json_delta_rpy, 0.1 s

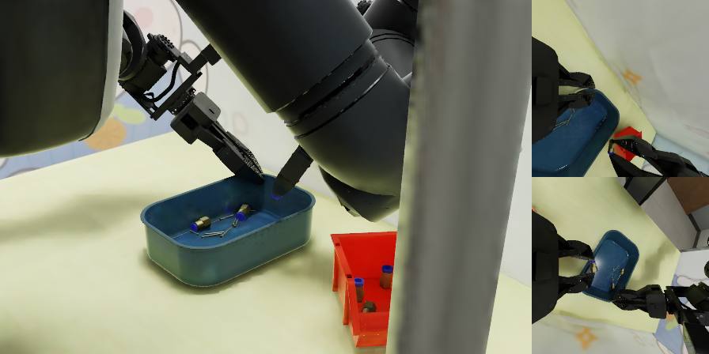R 350 -16 113, -24 47 -85, 87 49 3, 30. L 416 117 59, 46 -55 -70, -71 -70 8, 6. Camera -210 -628 498, 60 69 -41, 76 -65 0

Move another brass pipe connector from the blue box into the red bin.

{"right": {"position": {"x": 3.0, "y": -26.4, "z": -2.9}, "rotation": {"roll": -1.5, "pitch": -1.1, "yaw": 5.3}, "grip": 0.00}, "left": {"grip": 0.01}}
